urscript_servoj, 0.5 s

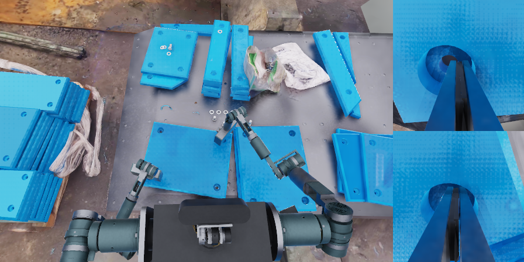R joints -55 93 59 -55 17 89 -23, 492 -138 38, -5 1 -100, 76 -64 -5, 0. L joints -73 -94 125 -119 13 108 -13, 273 284 52, -3 1 -100, -28 -96 0, 0. Camera 27 42 1396, 36 -2 -93, -3 -100 1
servoj([-0.9568, 1.6194, 1.0222, -0.9567, 0.3026, 1.5558, -0.4024]) # right
rq_move(255) # right
servoj([-1.2667, -1.6462, 2.1853, -2.0696, 0.2315, 1.8819, -0.2337]) # left
rq_move(255) # left

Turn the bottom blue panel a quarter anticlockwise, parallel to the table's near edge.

servoj([-0.9406, 1.6234, 1.0401, -0.9223, 0.2953, 1.5458, -0.3845]) # right
servoj([-1.2522, -1.6477, 2.2314, -2.0721, 0.2414, 1.8940, -0.3093]) # left
